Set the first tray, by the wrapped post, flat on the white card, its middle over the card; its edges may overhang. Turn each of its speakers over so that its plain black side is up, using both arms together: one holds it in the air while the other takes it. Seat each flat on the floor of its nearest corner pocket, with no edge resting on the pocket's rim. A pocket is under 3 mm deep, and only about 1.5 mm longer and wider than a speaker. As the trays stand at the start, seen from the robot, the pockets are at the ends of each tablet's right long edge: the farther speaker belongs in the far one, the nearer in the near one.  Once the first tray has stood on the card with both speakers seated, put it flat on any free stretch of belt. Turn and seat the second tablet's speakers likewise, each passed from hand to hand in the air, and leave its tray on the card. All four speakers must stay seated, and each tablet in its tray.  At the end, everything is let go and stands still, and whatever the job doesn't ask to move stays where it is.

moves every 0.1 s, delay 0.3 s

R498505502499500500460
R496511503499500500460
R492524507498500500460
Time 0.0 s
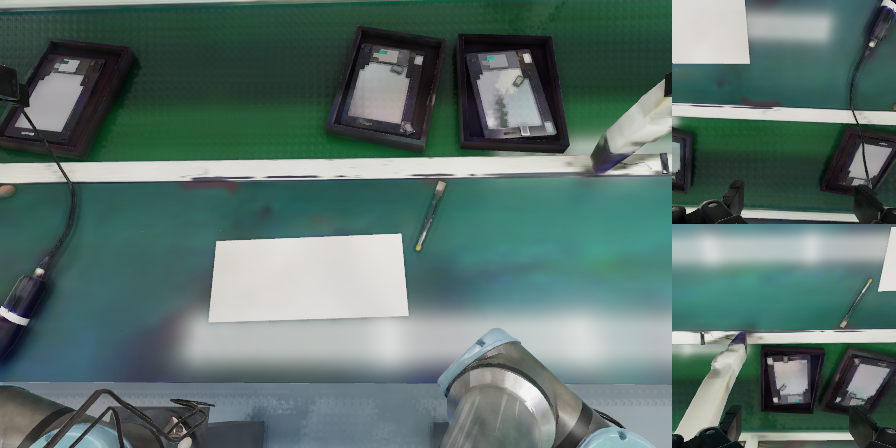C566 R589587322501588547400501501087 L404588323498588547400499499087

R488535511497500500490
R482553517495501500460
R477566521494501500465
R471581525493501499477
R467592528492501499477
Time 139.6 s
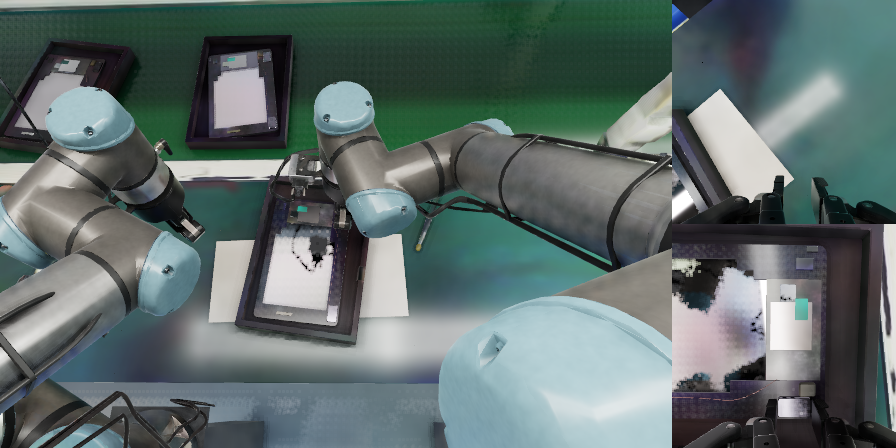C566 R497687333500600500510500599032 L430670318500600500423500564026

R532459496
R549457493
R564459490
R574462486
R570468487
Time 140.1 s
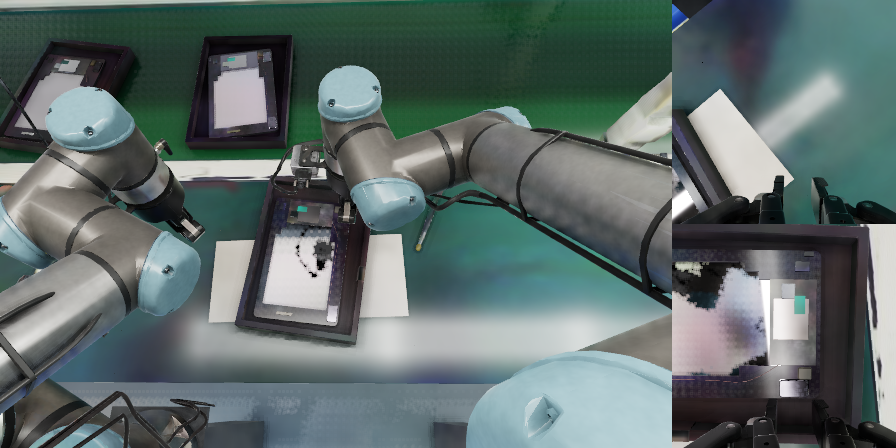C566 R500679333500600500510500599032 L430670318500600500423500564026

R563473488
R548481490
R535486493
R522492495
R513495497
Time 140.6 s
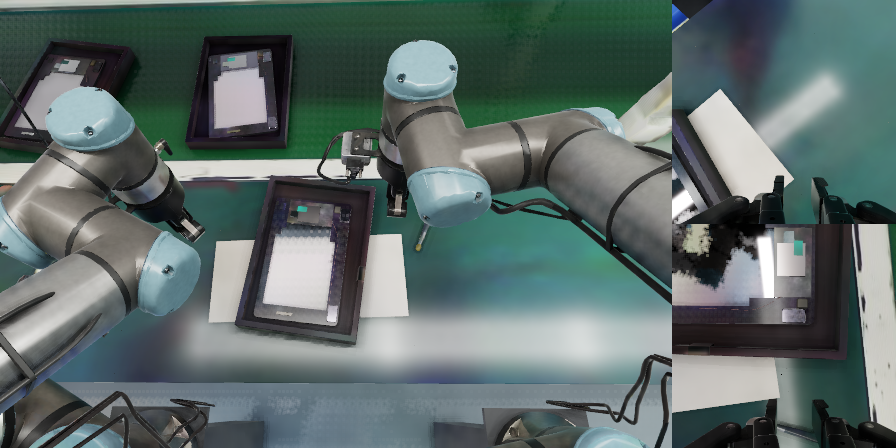C566 R520668330500600500510500599032 L430670318500600500423500564026

R507498499
R503499499
hold
hold
hold
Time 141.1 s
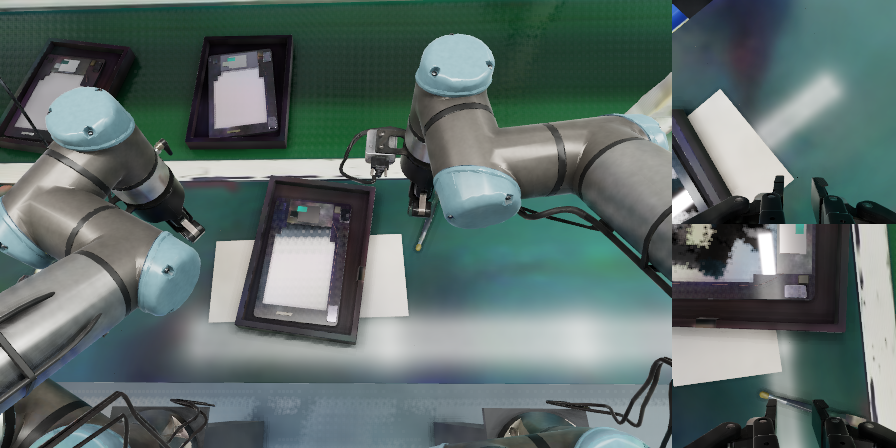C566 R527665329500600500510500599032 L430670318500600500423500564026

hold
hold
hold
hold
hold
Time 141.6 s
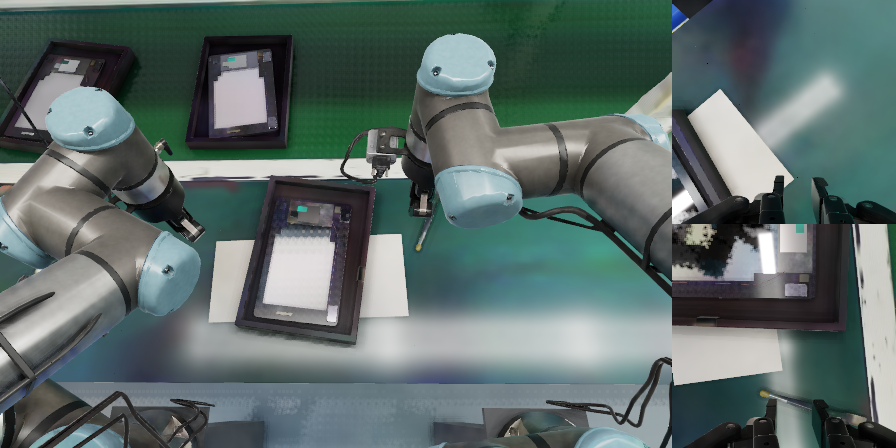C566 R527665328500600500510500599032 L430670318500600500423500564026

hold
hold
hold
hold
hold
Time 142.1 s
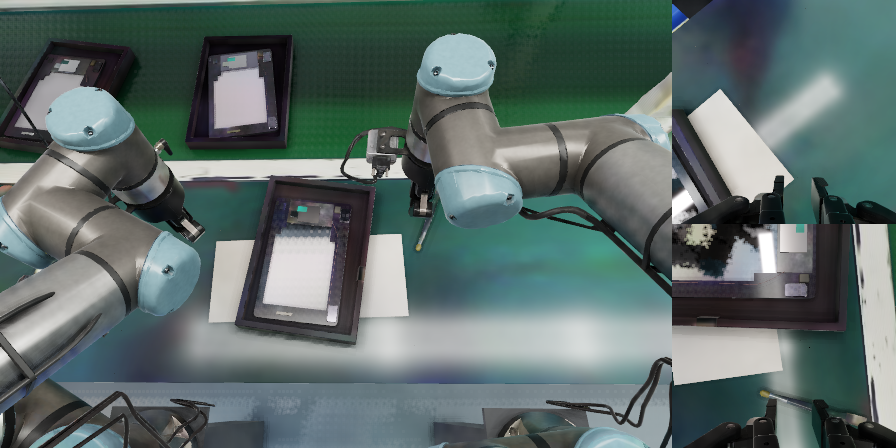C566 R527665328500600500510500599032 L430670318500600500423500564026

done
